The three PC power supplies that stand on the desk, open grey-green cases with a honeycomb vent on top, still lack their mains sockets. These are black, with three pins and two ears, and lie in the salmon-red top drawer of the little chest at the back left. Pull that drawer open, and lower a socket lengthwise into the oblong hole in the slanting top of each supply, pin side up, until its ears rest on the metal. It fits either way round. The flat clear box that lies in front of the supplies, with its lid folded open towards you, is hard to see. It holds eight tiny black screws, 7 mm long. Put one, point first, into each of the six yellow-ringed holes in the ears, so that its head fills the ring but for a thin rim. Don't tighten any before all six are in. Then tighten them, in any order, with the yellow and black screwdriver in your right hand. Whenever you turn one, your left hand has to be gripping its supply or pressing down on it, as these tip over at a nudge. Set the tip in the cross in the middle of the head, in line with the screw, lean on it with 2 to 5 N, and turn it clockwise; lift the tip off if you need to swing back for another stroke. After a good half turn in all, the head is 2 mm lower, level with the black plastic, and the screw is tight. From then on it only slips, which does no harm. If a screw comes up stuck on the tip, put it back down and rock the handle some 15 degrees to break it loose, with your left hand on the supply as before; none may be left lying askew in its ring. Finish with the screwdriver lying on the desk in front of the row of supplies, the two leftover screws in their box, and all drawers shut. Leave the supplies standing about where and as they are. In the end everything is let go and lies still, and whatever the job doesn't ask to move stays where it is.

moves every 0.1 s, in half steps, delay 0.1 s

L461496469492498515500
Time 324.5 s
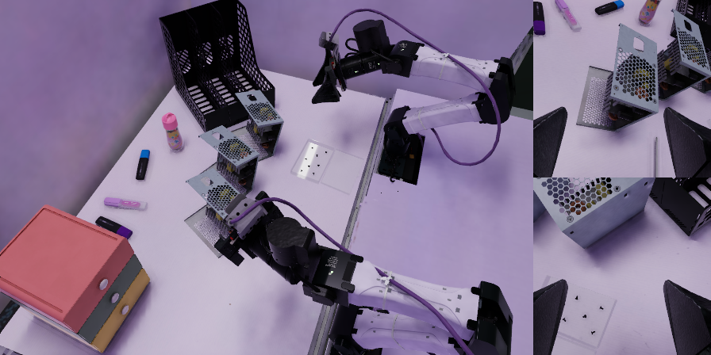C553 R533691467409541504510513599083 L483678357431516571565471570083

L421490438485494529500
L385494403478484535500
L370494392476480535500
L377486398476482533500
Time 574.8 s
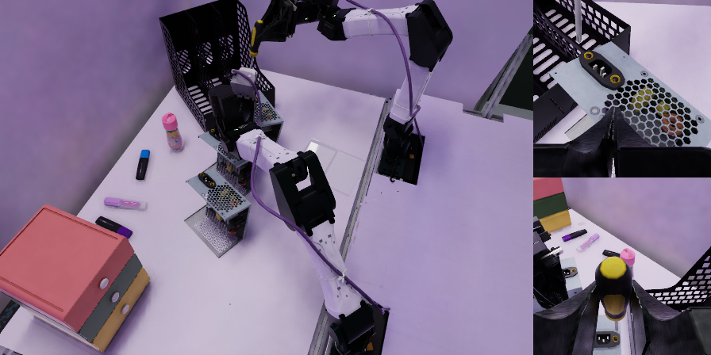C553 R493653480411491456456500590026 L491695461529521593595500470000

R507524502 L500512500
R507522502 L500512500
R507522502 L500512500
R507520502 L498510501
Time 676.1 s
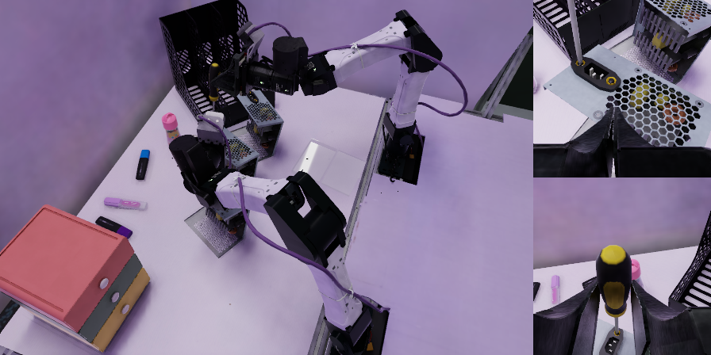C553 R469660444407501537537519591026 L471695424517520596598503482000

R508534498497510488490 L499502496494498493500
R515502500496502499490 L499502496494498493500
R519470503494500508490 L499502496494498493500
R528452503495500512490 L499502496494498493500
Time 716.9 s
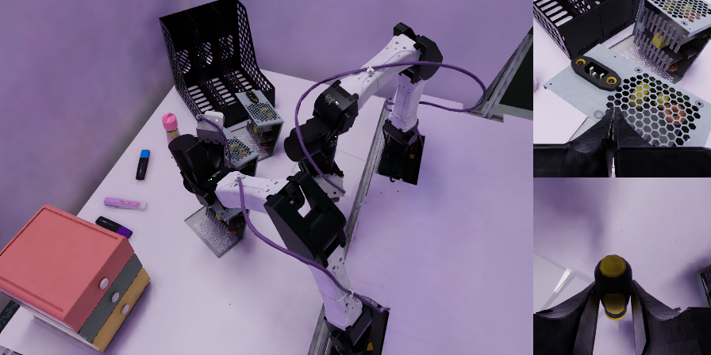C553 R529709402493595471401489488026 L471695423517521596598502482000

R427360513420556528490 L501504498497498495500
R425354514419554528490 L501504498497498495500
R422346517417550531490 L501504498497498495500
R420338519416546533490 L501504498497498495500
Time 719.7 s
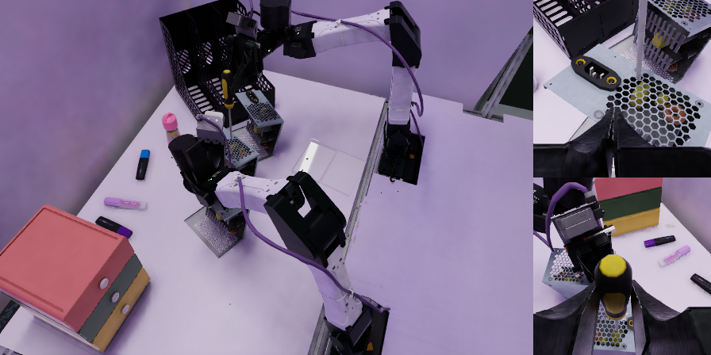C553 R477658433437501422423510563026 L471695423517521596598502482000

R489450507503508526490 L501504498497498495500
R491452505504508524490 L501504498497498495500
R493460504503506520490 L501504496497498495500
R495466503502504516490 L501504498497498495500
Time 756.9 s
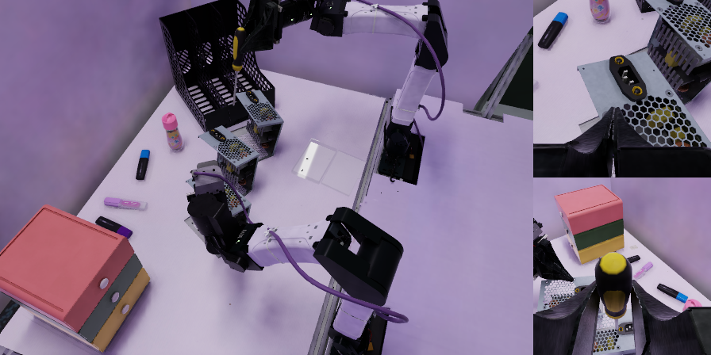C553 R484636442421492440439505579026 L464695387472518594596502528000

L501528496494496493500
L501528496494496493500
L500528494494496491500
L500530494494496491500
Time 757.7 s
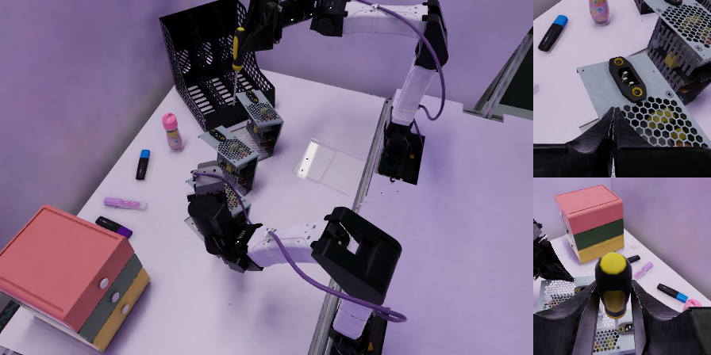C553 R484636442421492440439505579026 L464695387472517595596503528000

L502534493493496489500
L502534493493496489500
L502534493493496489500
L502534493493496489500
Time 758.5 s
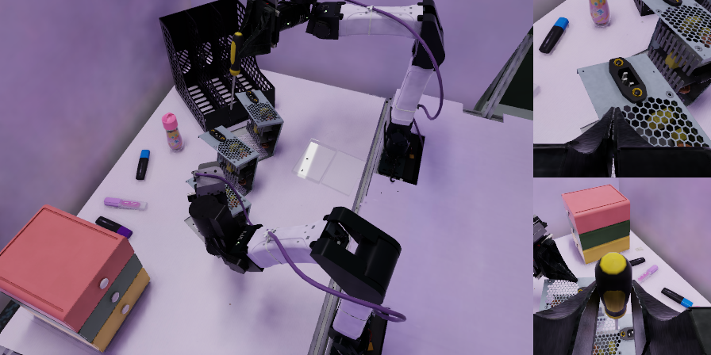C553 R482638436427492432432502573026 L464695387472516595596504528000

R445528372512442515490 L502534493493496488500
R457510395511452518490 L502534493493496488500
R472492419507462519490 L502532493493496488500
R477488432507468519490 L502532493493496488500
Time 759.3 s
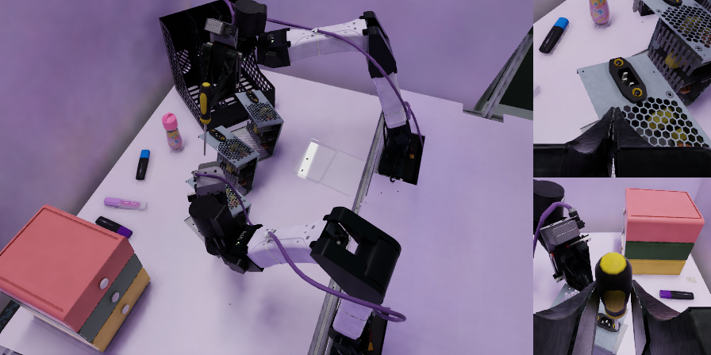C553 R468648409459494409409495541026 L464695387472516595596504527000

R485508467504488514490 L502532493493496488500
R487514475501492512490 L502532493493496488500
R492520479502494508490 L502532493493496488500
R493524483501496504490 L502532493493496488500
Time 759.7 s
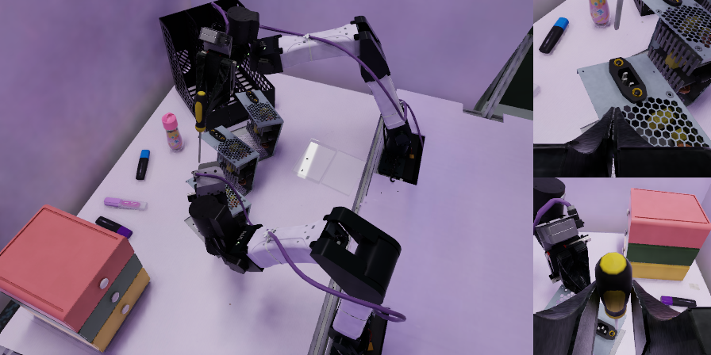C553 R465650406463493407408491537026 L464695387472516595596504527000

R496524485 L502532493493496488500
R496526485 L502532493493496488500
R496524486 L502532493493496488500
R496520486 L502532493493496488500
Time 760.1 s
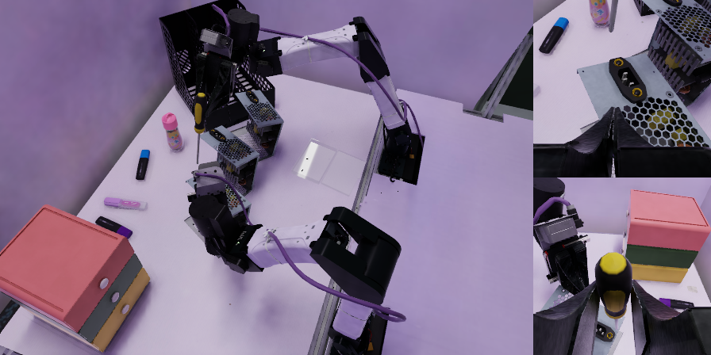C553 R465651405464493407408490537026 L464695387472516595596504527000

R495520489 L502530493493496488500
R495520489 L502530493493496488500
R495520489 L502530493493496488500
R498514492 L502530493493496488500
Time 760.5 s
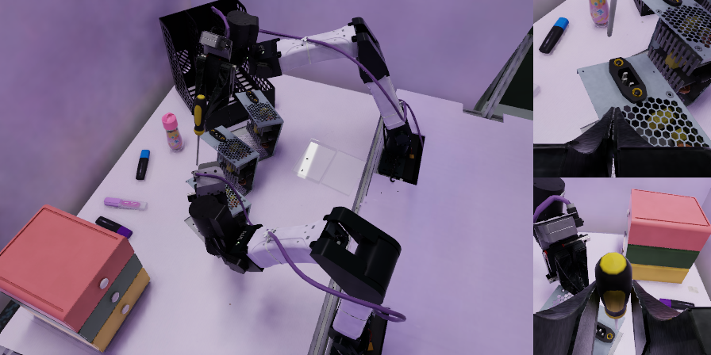C553 R465653404464493407407490536026 L464695387472516595596504527000

R501506496 L502530493493496488500
R502498499 L502530493493496488500
R502494501 L502530493493496488500
R502494501 L502530493493496488500
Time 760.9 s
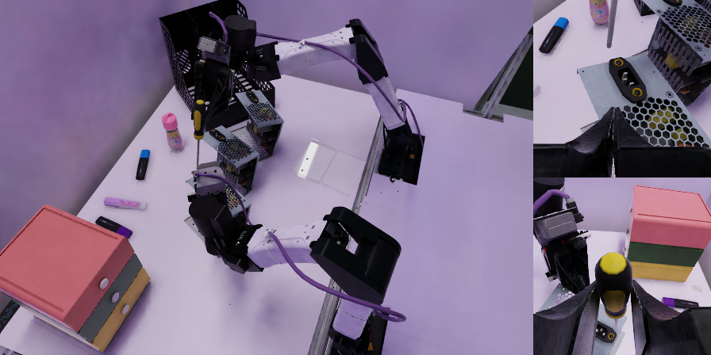C553 R465654403465494407407491536026 L464695387472516595596504527000

R502494501 L502530493493496488500
R502494501 L502530493493496488500
R502494501 L502528493493496488500
R502494501 L502528493493496488500
R502494501 L502528493493496488500
R501496502 L502528493493496488500
R501494502 L502528493493496488500
R501494502 L502528493493496488500
R501494502 L502528493493496488500
R501496502 L502528493493496488500
R501496502 L502528493493496488500
R501496502 L502528493493496488500
R501496502 L502526493493496488500
R505500503 L502526493493496488500
R509506502 L502526493493496488500
R513510503 L502526493493496488500
R518512504 L502526493493496488500
R519500503501500504490 L502526493493496488500
R518486504502500506490 L502526493493496488500
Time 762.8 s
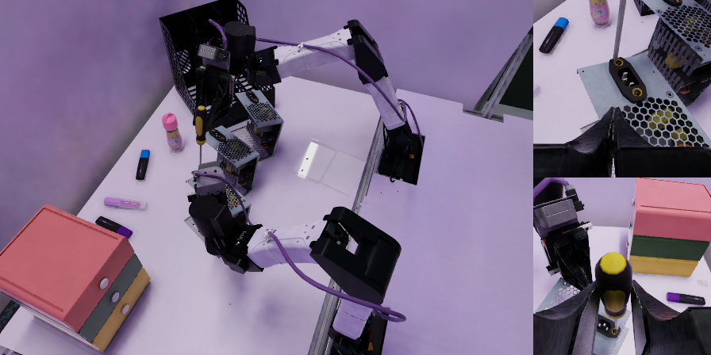C553 R465659403465495407407493535026 L464695387472516595596504527000

R515488502 L502526493493496488500
R511488503 L502526493493496488500
R511488503 L502526493493496488500
R511486503 L502526493493496488500
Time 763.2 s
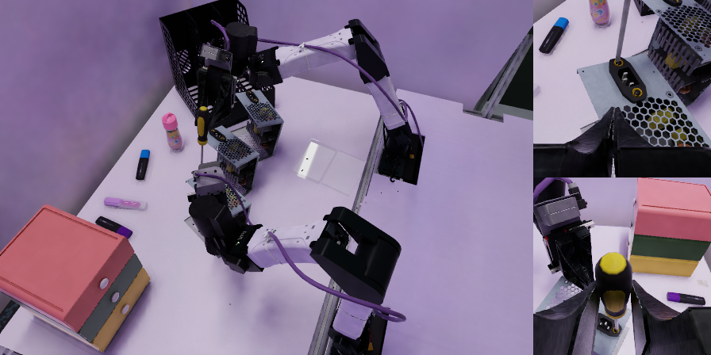C553 R466659403465495406407492535026 L464695387472516595596504527000

R511486501 L502526493493496488500
R511486501 L502524493493496488500
R511486501 L502524493493496488500
R509486504 L502524493493496488500
R507488502 L502524493493496488500
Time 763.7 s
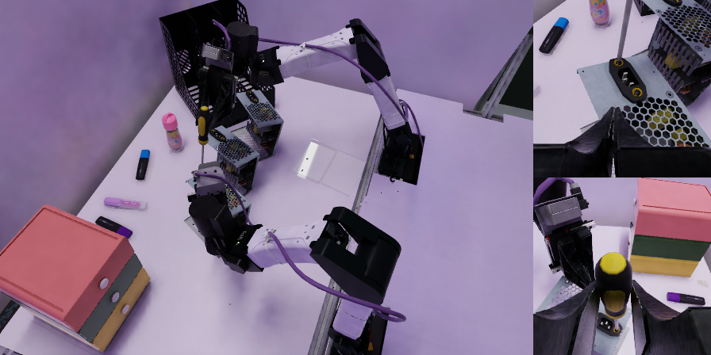C553 R466658404465495406407491535026 L464695387472516595596504527000

R502494501 L502524493493496488500
L502524493493496488500
R498508499 L502524493493496488500
R498508499 L502524493493496488500
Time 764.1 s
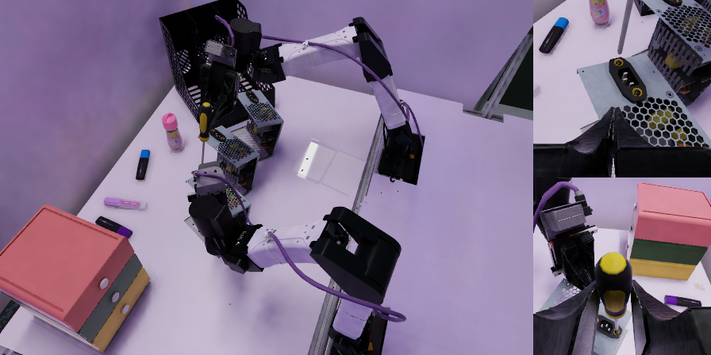C553 R467657404465494406407490535026 L464695387472516595596504527000

R498508499 L502524493493496488500
R496508501 L502524493493496488500
R496508501 L502524493493496488500
R498508501 L502524493493496488500
R498506499 L502524493493496488500
R498506499 L502522493493496488500
R498504501 L502524493493496488500
R496504501 L502522493493496488500
R496504501 L502522493493496488500
R498504501 L502522493493496488500
R498504499 L502522493493496488500
R498504501 L502522493493496488500
R498504499 L502522493493496488500
R492520500501500496490 L502522493493496488500
R485538498500500492490 L502522493493496488500
R481564497500504484490 L502522493493496488500
R478588494500506475490 L502522493493496488500
R480578493500516477490 L502522493493496488500
R480570493498526478490 L502522493493496488500
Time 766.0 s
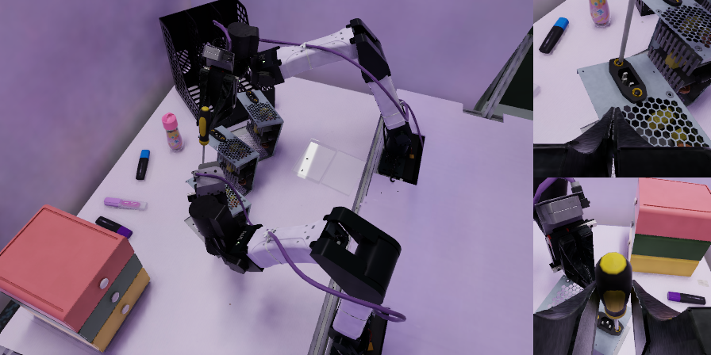C553 R467659404465495406407491535026 L464695387472516595596504527000

R478572496497542474490 L502520493493496489500
R477574498496552470490 L502520493493496489500
R477576500496558468490 L502520493493496489500
R478580502497558466490 L502518493493496489500
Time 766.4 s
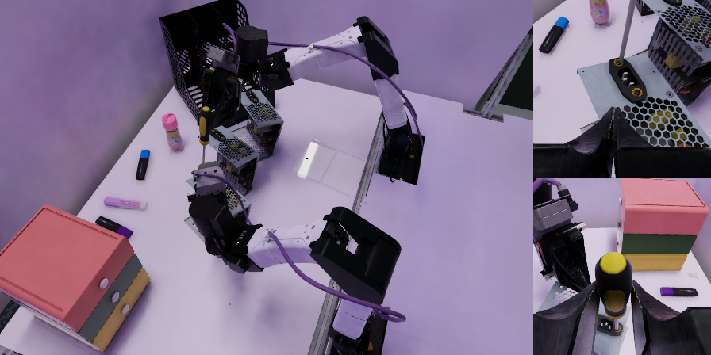C553 R467659404451493413413494549026 L464695387472516595596504527000

R480586503496558464490 L502518493493496489500
R483592505497558459490 L502518493493496489500
R485600506499560457490 L502518493493496489500
R488606507500560454490 L503518495493496489500
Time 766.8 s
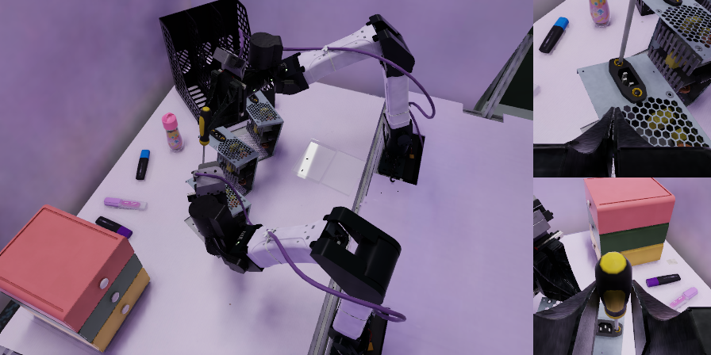C553 R466659404429492430430500571026 L464695387472516595596504528000

R492610510500560454490 L502516493493496489500
R495614512502560454490 L502516493493496489500
R497614513503560456490 L502516493493496489500
R500614515503560456490 L502514493493496489500
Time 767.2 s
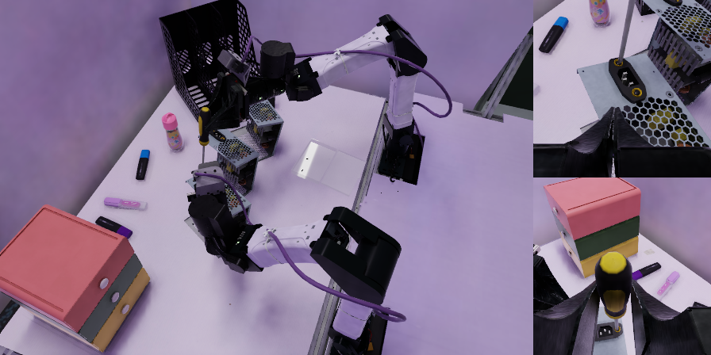C553 R465659404413494450450505587026 L464695387472517595596503528000

R500612516503558458490 L503514495493496489500
R500608516503558458490 L502514493493496489500
R502608516504558460490 L502514493494496491500
R504608515506558459490 L502512493494496491500
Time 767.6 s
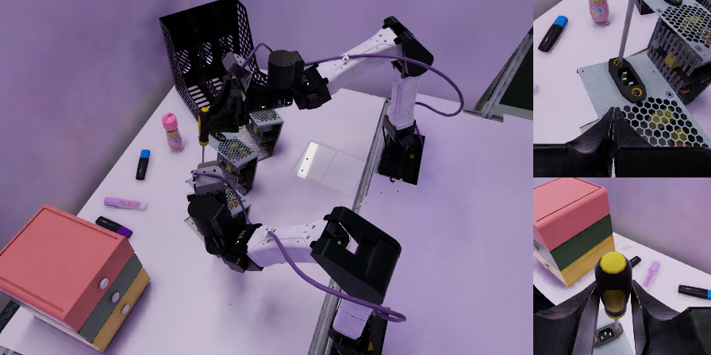C553 R465659404405495471470509595026 L464695387472517595596503527000

R504602515506556461490 L502514493494496491500
R504600514506556461490 L502512493494496491500
R503596512507556463490 L502512493494496491500
R503594512507556465490 L503512495494496491500
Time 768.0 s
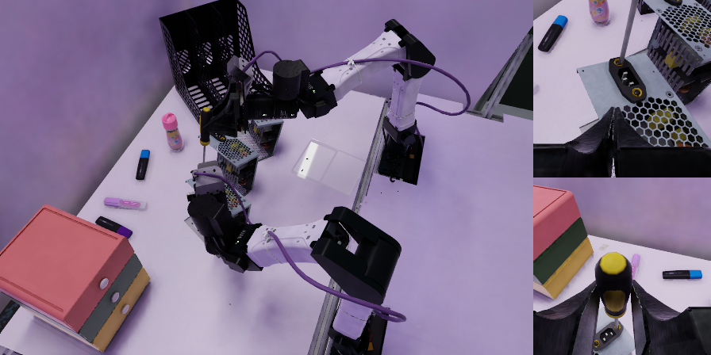C553 R466659405400498495495514599026 L464695387472517595596503527000

R505592511510554466490 L502512493494496491500
R507588511508554469490 L502512493494496491500
R508584508508552469490 L502512493494496493500
R508578506509552471490 L502512493494496493500
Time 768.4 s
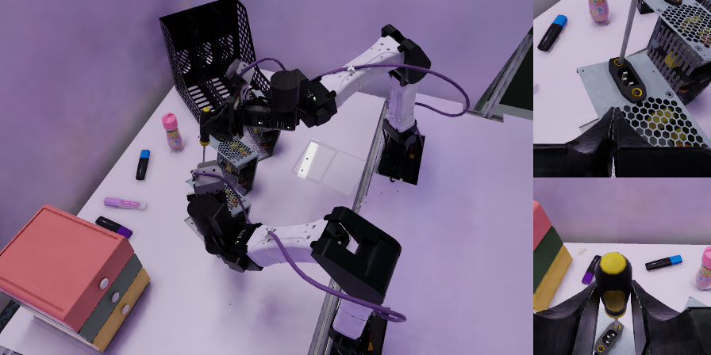C553 R465659405402502518519517597026 L464695387473518595596502527000

R507574502509544473490 L502512493496496493500
R506570498508536475490 L502512493496496493500
R506544500504524484490 L502512493496496493500
R505518503500516492490 L502512493496496493500
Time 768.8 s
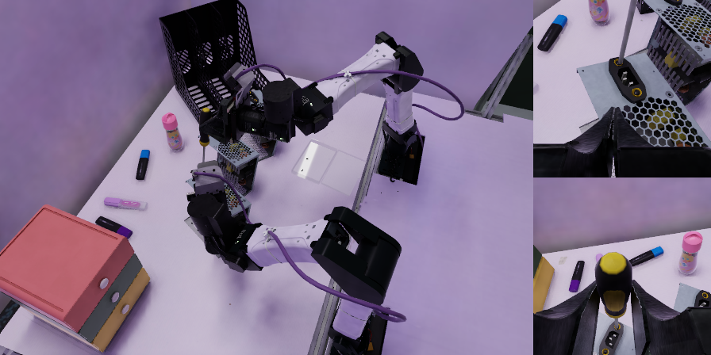C553 R465660406407506537538519591026 L464695387473518595596502527000

R512488507498510501490 L502512493494496493500
R517460510493508506490 L502512493494496493500
R522442511490506511490 L502512493496496493500
R529426515488504516490 L502512493496496493500
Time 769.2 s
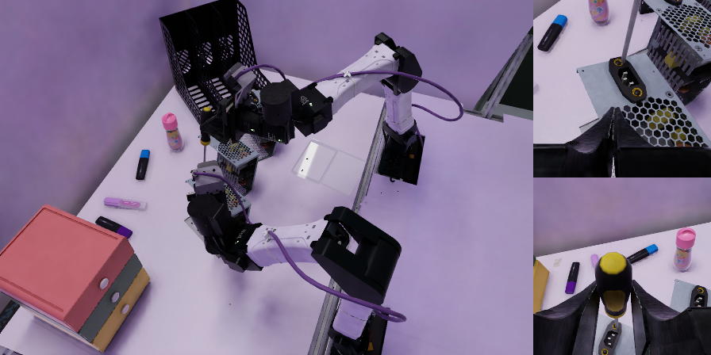C553 R466660407409507541542519589026 L464695387473518595596502527000

R526426514488504516490 L502512493496496493500
R524430512488504516490 L502512493494496493500
R521444509490504515490 L502512493496496493500
R516460504491504513490 L502512493496496493500
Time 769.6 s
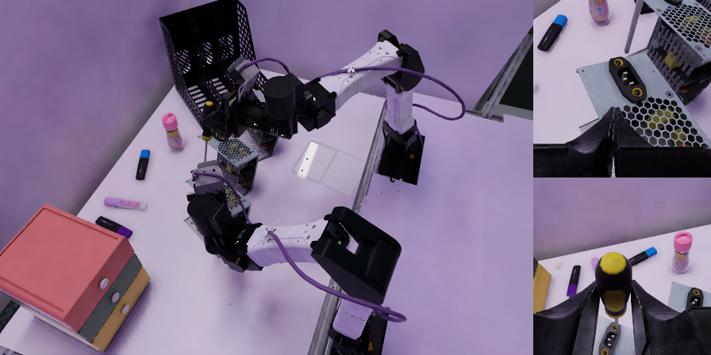C553 R467656408409506541541521589026 L464695387473518595596502527000

R500500500500500500490 L502512493496496493500
L502512493496496493500
L502512493496496493500
L502512493496496493500
L502512493496496493500
L502512493496496493500
L502512493496496493500
L502512493496496493500
L502512493496496493500
L502512493496496493500
L502512493496496493500
L502512493496496493500
R498488492501494502490 L502512493496496493500
R496478485501488504490 L502512493496496493500
R489468468505462509490 L502512493496496493500
R485456452509440516490 L502512493494496493500
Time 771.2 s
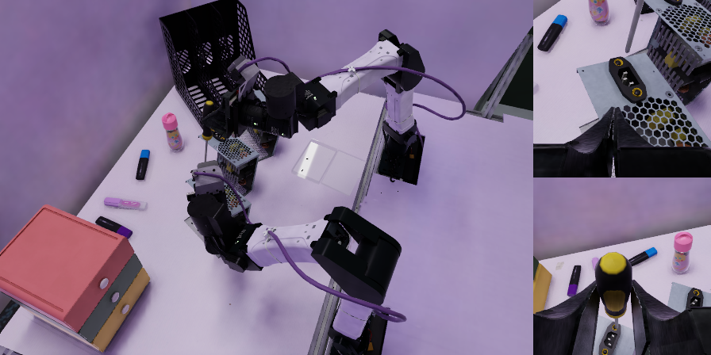C553 R467656407408506539540520590026 L464695387473518595596503527000

R496454447514408523490 L502512493496496493500
R512442451519384532490 L502512493496496493500
R527438462518372537490 L502512493496496493500
R537436461519366538490 L502512493496496493500
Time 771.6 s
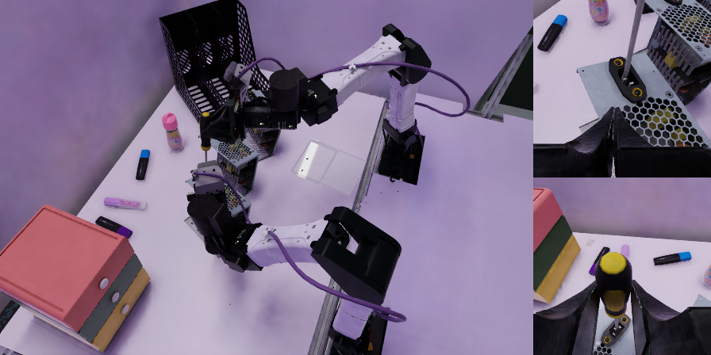C553 R466659403400503495496513599026 L464695387473518595596503527000

R542446456518362537490 L502514493496496493500
R551462449519360532490 L502512493496496493500
R555476456520358530490 L502512493496496493500
R555488465519358526490 L502512493496496493500
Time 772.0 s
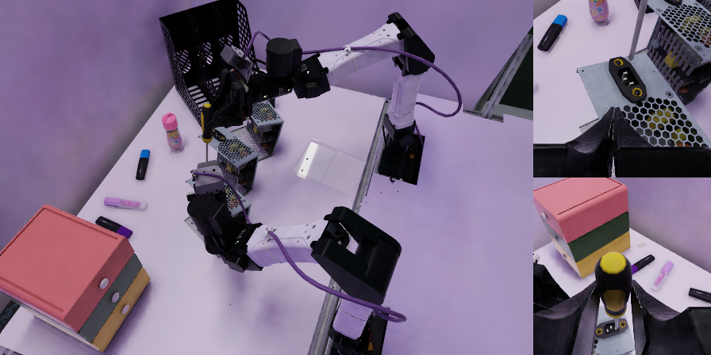C553 R469656404418496443443506582026 L464695387473518595596503527000

R531490477520368528490 L503512495496496493500
R518486489518378530490 L502514493496496493500
R507484494514422527490 L502514493496496493500
R499486498506462523490 L502514493496496493500
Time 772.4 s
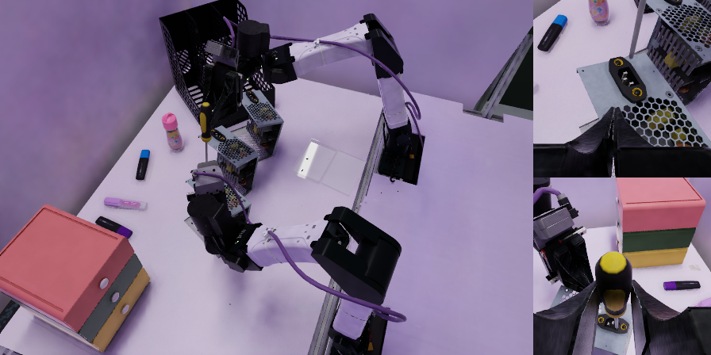C553 R466656405459495409409496541026 L464695387473518595596503527000

R507498496504486514490 L502514493496496493500
R504498493501494510490 L502514493496496493500
R499506496500498506490 L502514493496496493500
R499510496 L502514493496496493500
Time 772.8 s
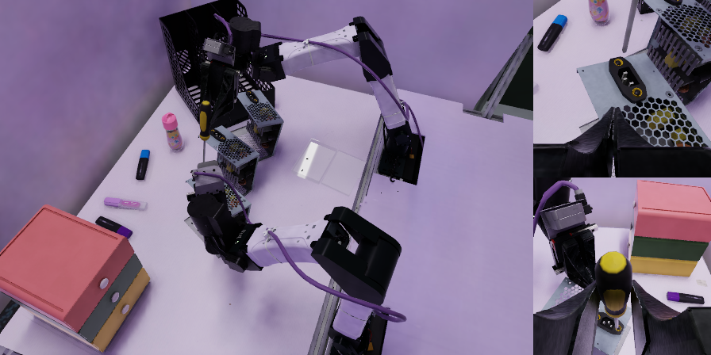C553 R467656405465494407407492536026 L464695387473518595596503527000

R497512497 L502514493496496493500
R497512497 L502514493496496493500
R497508497 L502514493496496493500
R497510497 L502514493496496493500
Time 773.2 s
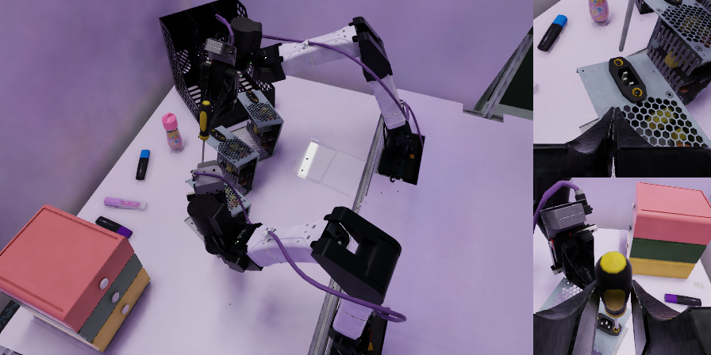C553 R467656405465494407407491536026 L464695387473518595596503527000

R497510497 L502514493496496493500
R497510497 L502514493496496493500
R497510497 L503514495496496493500
R497512497 L502514493496496493500
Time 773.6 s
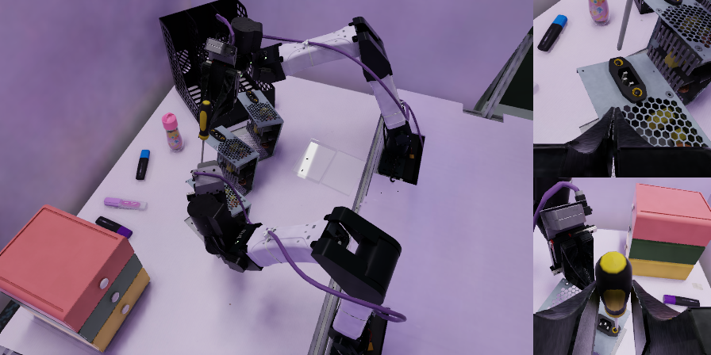C553 R467656405465493407407490536026 L464695387473518595596503527000

R497512497 L502516493496496493500
R499508496 L502516493496496493500
R499502496 L503516495496496493500
R501498498 L502516493494496491500
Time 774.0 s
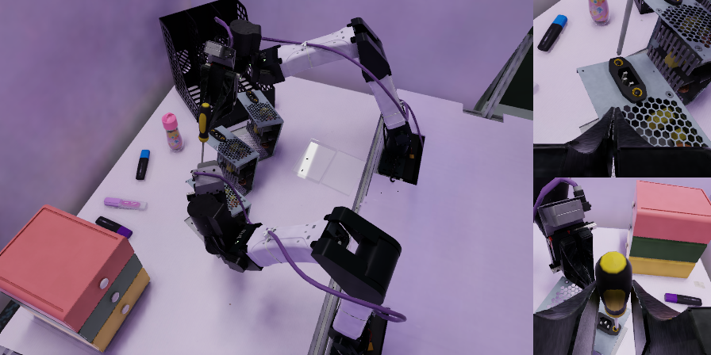C553 R467658405465494407407491536026 L464695387473518595596503527000

L502516493494496491500
L502516493494496491500
L502516493496496493500
L502516493496496493500
L503516495496496493500
L502516493494496491500
L502516493494496491500
L502516493496496493500
L502514493496496493500
L502514493496496493500
L502516493496496493500
L502516493496496493500
L502514493494496493500
L502516493494496491500
L502516493495496491500
L502514493496496493500
L503514495496496493500
L502514493496496493500
L502514493496496493500
L502514493496496493500
R496510501501500498490 L502514493496496493500
R490526501501500496490 L502514493496496493500
R487552499500504485490 L502514493496496493500
R483578498502508477490 L503514495496496493500
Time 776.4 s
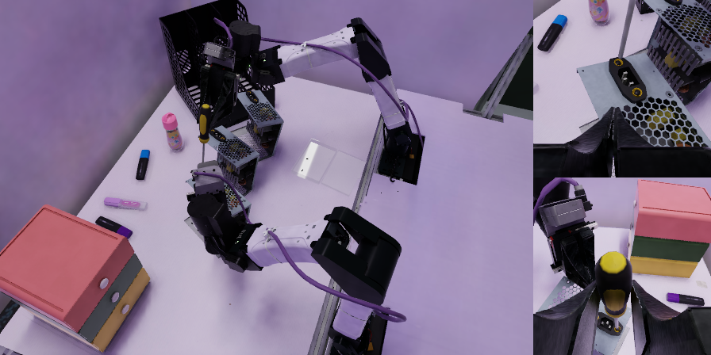C553 R467658404465494406407491535026 L464695387473518595596503527000

R481580497500518477490 L502514493496496493500
R480566493499526482490 L502516493496496493500
R478568496498540478490 L502516493496496493500
R477570498500548475490 L503516495496496493500
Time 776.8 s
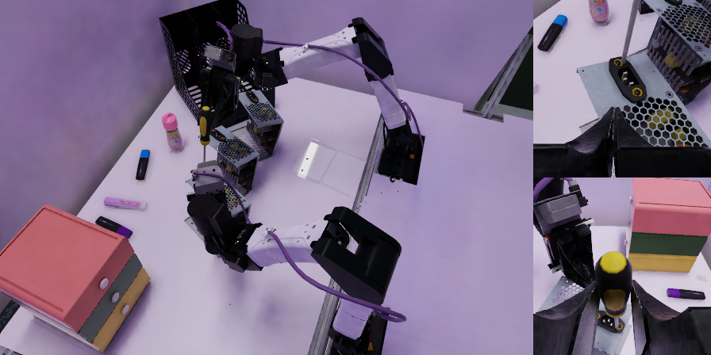C553 R467660404457493410410495543026 L464695387472518594596503528000

R479576499499554471490 L503516495496496493500
R482582501499556467490 L503516495496496493500
R484588502501556465490 L502516493496496493500
R486596504502556462490 L502516493496496493500
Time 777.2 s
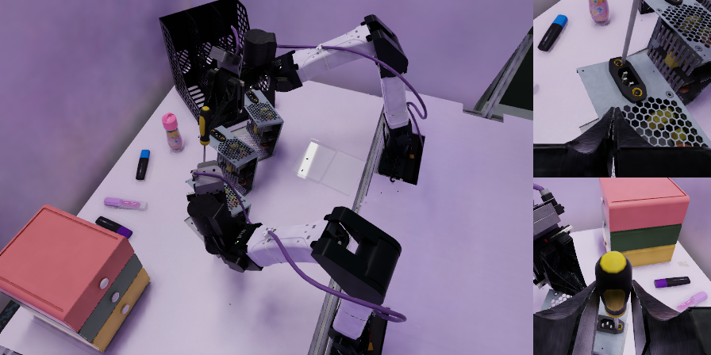C553 R466660405436493423423500564026 L464695387472518594596503528000

R489602505504556460490 L503514495496496493500
R491606506503556458490 L503514495496496493500
R494608510505556457490 L503514495496496493500
R495612512505554457490 L502514493496496493500
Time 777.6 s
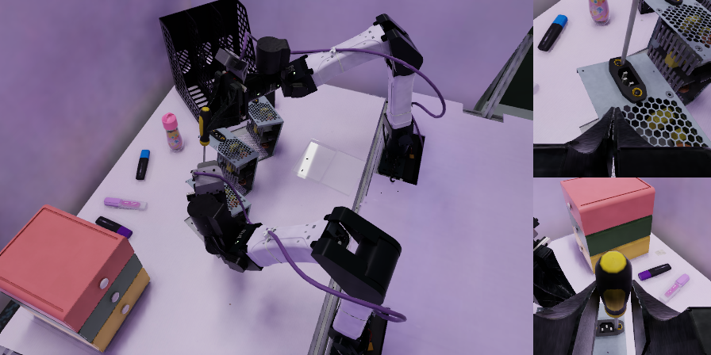C553 R466660404419494442441505581026 L464695387472518594596503528000

R497612513506554459490 L503514495496496493500
R500614515508554459490 L503514495496496493500
R500610515508556459490 L503514495496496493500
R500606515508556461490 L503514495496496493500
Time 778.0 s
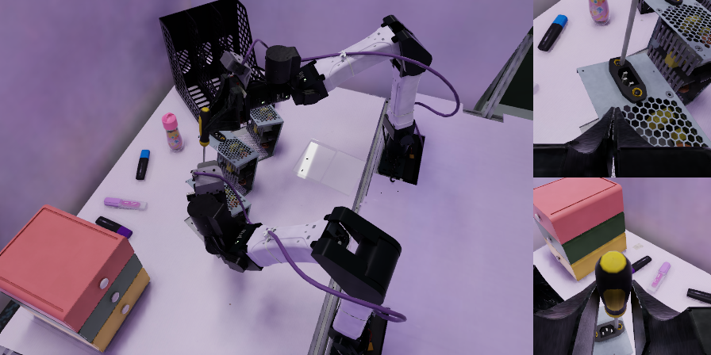C553 R466660404407496463463509592026 L464695387472518594596503528000

R502608516508556461490 L503514495496496493500
R502606514509554462490 L503514495496496493500
R502602514510554462490 L503514495496496493500
R501598512510552462490 L503514495496496493500
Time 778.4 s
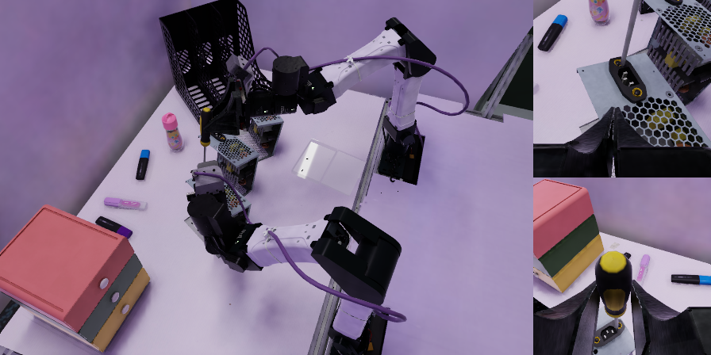C553 R466660405401498487487514598026 L464695387472518594596503528000

R499596511511552464490 L502512493496496493500
R499592511512552466490 L503512495496496493500
R501590510512552468490 L503512495496496493500
R501586510510552468490 L503512495496496493500
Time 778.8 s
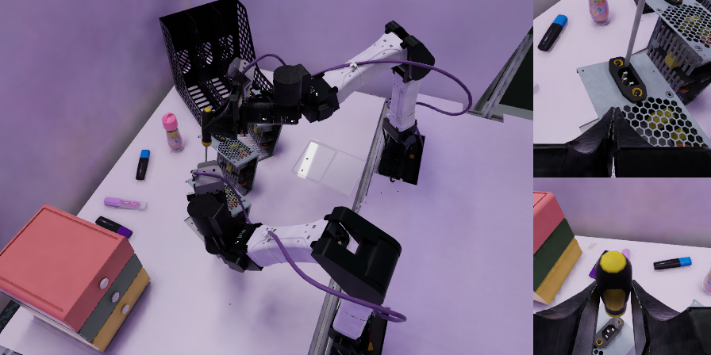C553 R466660405401503511511517598026 L464695387472518594596503528000

R500580508511552470490 L503512495496496493500
R502576506509550473490 L503512495496496493500
R499572502510542475490 L503512495496496493500
R498568499508534477490 L502512493496496493500
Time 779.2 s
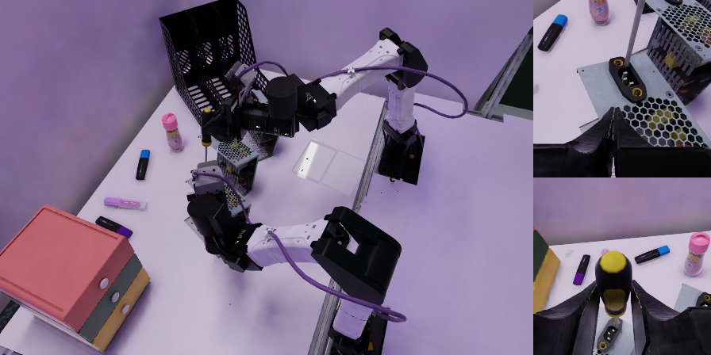C553 R467660406406507533534518592026 L464695387472518594596502528000

R498542499504522484490 L502512493496496493500
R498516501500512494490 L503512495496496493500
R505486505497506503490 L503512495496496493500
R511456510494504510490 L503512495496496493500
